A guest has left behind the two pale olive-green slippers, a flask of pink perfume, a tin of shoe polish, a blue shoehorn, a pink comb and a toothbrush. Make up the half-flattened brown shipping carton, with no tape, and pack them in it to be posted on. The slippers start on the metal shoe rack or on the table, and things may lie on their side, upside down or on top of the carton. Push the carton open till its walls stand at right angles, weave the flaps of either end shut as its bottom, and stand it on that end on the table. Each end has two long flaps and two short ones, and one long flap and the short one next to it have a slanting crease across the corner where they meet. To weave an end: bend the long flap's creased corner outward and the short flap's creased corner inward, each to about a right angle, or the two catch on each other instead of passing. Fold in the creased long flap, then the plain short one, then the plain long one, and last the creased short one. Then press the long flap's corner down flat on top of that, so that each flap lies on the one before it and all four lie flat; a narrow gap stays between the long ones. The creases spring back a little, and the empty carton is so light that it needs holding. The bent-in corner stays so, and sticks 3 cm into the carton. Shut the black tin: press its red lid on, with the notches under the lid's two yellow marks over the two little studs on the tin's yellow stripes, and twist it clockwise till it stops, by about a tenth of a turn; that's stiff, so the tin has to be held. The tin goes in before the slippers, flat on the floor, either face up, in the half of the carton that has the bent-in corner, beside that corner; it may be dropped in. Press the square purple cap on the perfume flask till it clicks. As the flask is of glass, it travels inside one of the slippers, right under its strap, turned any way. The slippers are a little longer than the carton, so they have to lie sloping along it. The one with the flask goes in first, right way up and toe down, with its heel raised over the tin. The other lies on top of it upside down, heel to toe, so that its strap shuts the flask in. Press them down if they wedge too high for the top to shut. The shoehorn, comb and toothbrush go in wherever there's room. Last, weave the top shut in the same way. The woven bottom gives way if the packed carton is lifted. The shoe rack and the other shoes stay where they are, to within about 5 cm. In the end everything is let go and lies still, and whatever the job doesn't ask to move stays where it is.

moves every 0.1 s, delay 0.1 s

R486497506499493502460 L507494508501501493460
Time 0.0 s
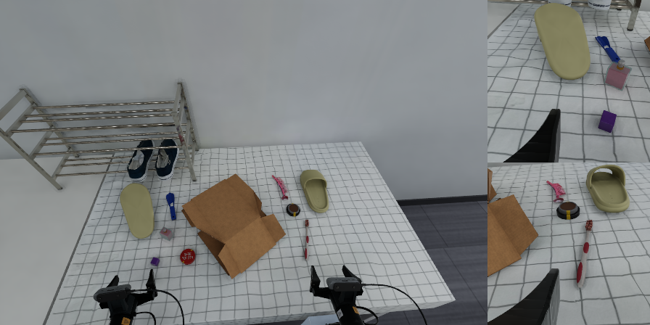C548 R571702316494536593600504505100 L415700308486534593599497516100

R473493513497486504460 L513487515502502485460
R474491513498487503460 L513485515503502485460
R470487515500487504460 L514481518504502484468
R466486518500486505460 L516481520504502483481
R466487517500486504464 L516482520503502483493
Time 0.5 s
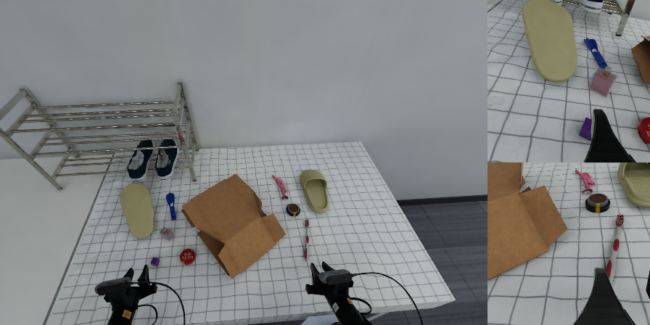C548 R559703320475543587597510522020 L419697313494536593597481514035

R464489518500487504480 L516483520503501483500
R462493518499488503500 L516485521503501483500
R458495519499487503500 L516486522503500482500
R471493515501492503500 L511487516503500487500
R471497514501493502500 L511488517502499487500
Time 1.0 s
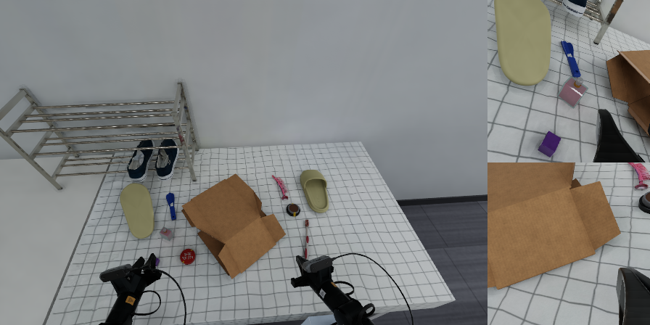C548 R544703324458546578590515540000 L425693321503534594591460511034

R467503513500492500500 L513490519501499486500
R460506514499491500500 L516490522501499483500
R471501512501494500500 L511490517502499487500
R472504510502495499500 L511492518502499487500
R469511509501494498500 L513494520501499486500
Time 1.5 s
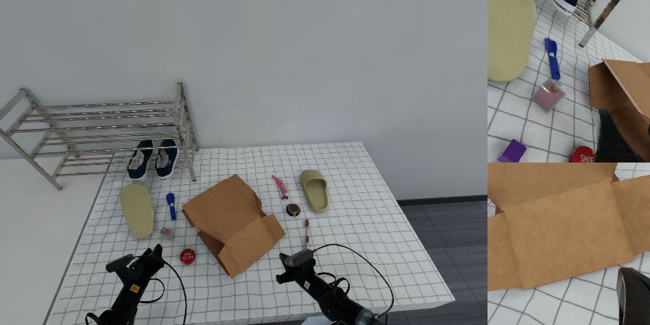C548 R532707327451550571586516548000 L429692327508533594583445512034

R463515508501493497500 L516494523501499483500
R473508508502495499500 L512493518501500488500
R474511505502495498500 L513495518501500488500
R472516503502495497500 L515498520501500488500
R466522501503493496500 L517499524500500485500
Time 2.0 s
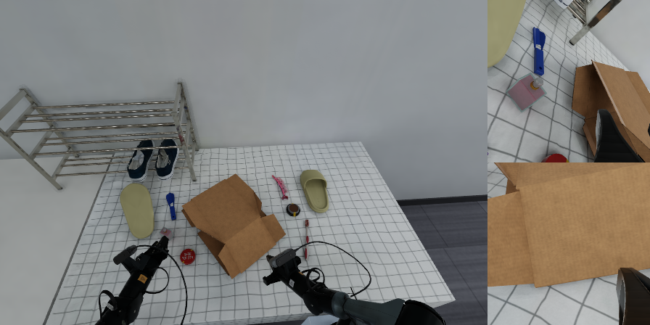C548 R521716327448555565582511556000 L433693334513533593570431515034

R475514503503496498500 L513496518501500489500
R477515501505496497500 L514498518501500488500
R476520497505495495500 L516503519500500487500
R472526495506493493500 L518503523500499484500
R480516498505495496500 L515501517501499488500
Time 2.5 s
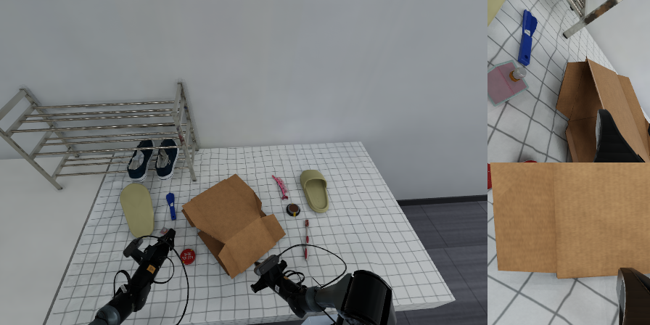C548 R511727325447558562577503563000 L438696342517533593556419519034

R488505501504498499500 L517505518500499487500
R494498503 L518508520500499486500
R496497504 L518510521499498484500
R497497504 L516509518500498486500
R497497503 L514508515501498489500
